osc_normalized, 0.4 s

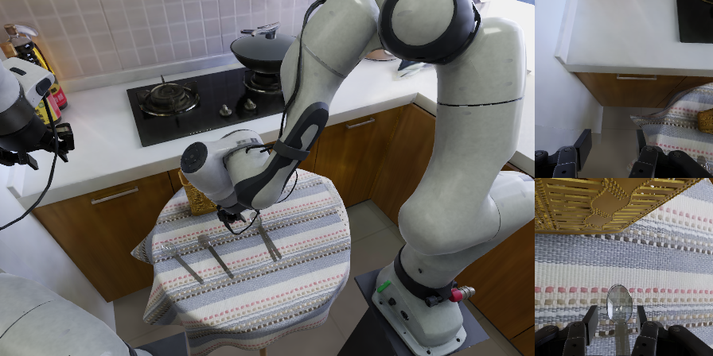R 334 -24 53, 18 -36 -92, 8 -92 38, 45. L 367 380 365, 40 10 -91, 18 -98 -3, 50. Camera -197 92 791, 65 -21 -73, -30 -95 0

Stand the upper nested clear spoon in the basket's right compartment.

[0.015, -0.033, -0.079, -0.002, -0.002, -0.005, -0.02, 0.000, 0.000, -0.001, 0.003, 0.004, -0.003, -0.14]
